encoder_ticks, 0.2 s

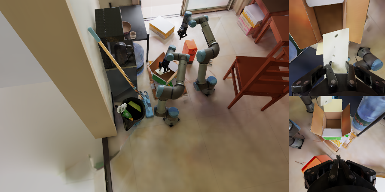R joints 67 -73 60 -66 -78 56, 585 -341 393, -9 27 -96, 98 20 -4, 0. L joints 39 -88 83 -62 -77 -147, 397 126 359, -8 44 -89, -100 -8 5, 50. Camera -453 1099 2271, 35 -30 -89, -64 -76 0
2815,1222,2735,1292,1161,2683,0,2497,1043,2996,1345,1171,381,50

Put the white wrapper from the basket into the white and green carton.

2815,1222,2735,1292,1161,2683,0,2497,1174,2876,1384,1179,322,10
